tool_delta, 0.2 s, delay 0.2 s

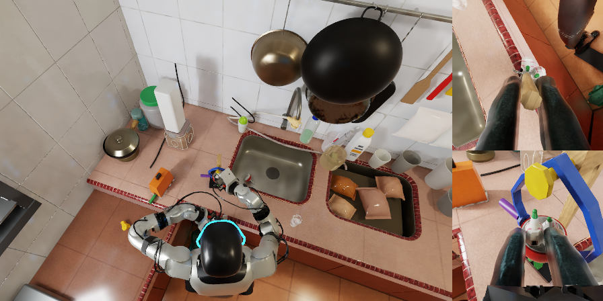R -16 984 478, -60 44 67, 73 -3 68, 16. L -22 1040 296, 68 73 -2, -65 59 -48, 12. Camera 1131, 1 84 54, 100 -2 0

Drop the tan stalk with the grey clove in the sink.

R495500503499499501485 L500500500500500500488
